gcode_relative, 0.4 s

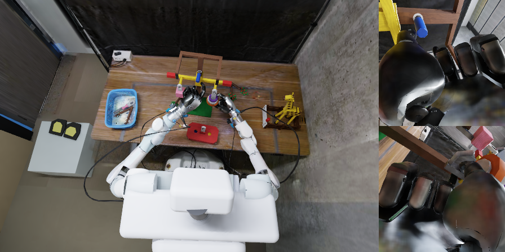R 539 -75 202, 8 99 10, -100 7 5, 11, tips -23 -151 235, -24 -169 236, -7 -144 142, 13 -145 137, 32 -150 128. L 523 23 383, 99 -12 0, -8 -64 77, 42, tips -36 143 233, -37 196 234, -12 152 144, 5 158 133, 24 163 123. Camera -47 28 1254, 36 2 -93, 6 -100 0

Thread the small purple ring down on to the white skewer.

T1 G91 G1 X1.8 Y0.0 Z-7.0 A0.0 B0.0 C0.0 S0.0
T2 G91 G1 X0.0 Y0.0 Z0.0 A0.0 B0.0 C0.0 S41.9
